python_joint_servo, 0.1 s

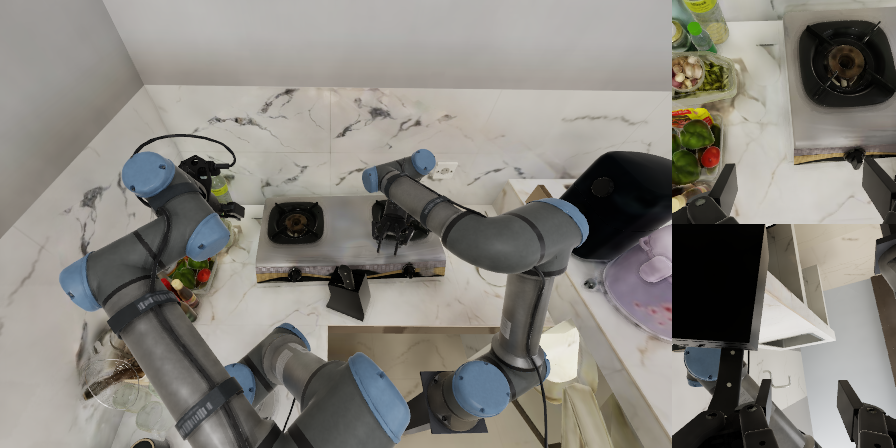R joints -67 -116 -81 -135 127 26, 375 -116 257, -88 27 -38, -35 -92 15, 48. L joints -46 -54 -110 -86 70 40, 375 357 420, 47 -3 -88, -1 -100 2, 88. Camera -127 71 992, 64 -3 -77, -2 -100 2
right.servo_j([-1.171, -2.020, -1.411, -2.358, 2.216, 0.459])
right.gripper.move(0.048)
left.servo_j([-0.801, -0.944, -1.929, -1.492, 1.218, 0.696])
left.gripper.move(0.088)

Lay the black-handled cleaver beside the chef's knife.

right.servo_j([-1.087, -2.099, -1.408, -2.436, 2.371, 0.437])
